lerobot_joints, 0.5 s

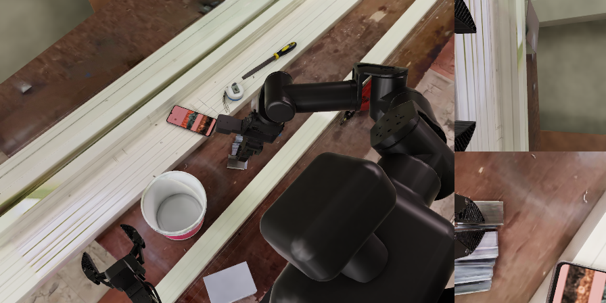R joints -28 -53 47 -103 -68 66 -15, 382 -251 26, 22 14 -97, 53 -85 0, 8. L joints 18 13 -3 -107 9 7 -4, 486 219 149, 96 -16 -24, -17 -99 0, 105. Camera 86 177 1140, 28 -33 -90, -77 -64 0
{"right_j1.pos": -27.8, "right_j2.pos": -52.7, "right_j3.pos": 46.9, "right_j4.pos": -103.2, "right_j5.pos": -67.5, "right_j6.pos": 65.7, "right_j7.pos": -15.4, "right_grip.pos": 7, "left_j1.pos": 18.1, "left_j2.pos": 12.5, "left_j3.pos": -2.6, "left_j4.pos": -107.4, "left_j5.pos": 8.9, "left_j6.pos": 7.3, "left_j7.pos": -3.7, "left_grip.pos": 100}

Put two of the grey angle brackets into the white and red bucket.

{"right_j1.pos": -28.6, "right_j2.pos": -53.4, "right_j3.pos": 44.3, "right_j4.pos": -106.1, "right_j5.pos": -72.9, "right_j6.pos": 69.4, "right_j7.pos": -19.4, "right_grip.pos": 0, "left_j1.pos": 18.1, "left_j2.pos": 12.5, "left_j3.pos": -2.6, "left_j4.pos": -107.4, "left_j5.pos": 8.9, "left_j6.pos": 7.3, "left_j7.pos": -3.7, "left_grip.pos": 100}
